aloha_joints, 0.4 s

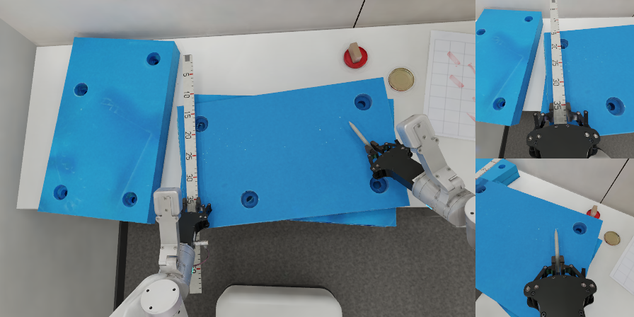R joints 36 33 -24 -79 21 51 32, 616 -203 184, 62 42 -66, 56 -83 0, 8. L joints -25 36 39 -111 -88 40 70, 502 186 164, 70 5 -72, 6 -100 -1, 24. Camera 460 4 894, 19 11 -98, 0 -99 -11
[-0.429, 0.622, 0.677, -1.945, -1.542, 0.700, 1.226, 0.34, 0.634, 0.570, -0.421, -1.380, 0.363, 0.887, 0.560, 0.11]

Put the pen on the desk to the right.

[-0.496, 0.451, 0.750, -1.864, -1.511, 0.678, 1.340, 0.00, 0.580, 0.645, -0.346, -1.405, 0.389, 0.876, 0.560, 0.00]
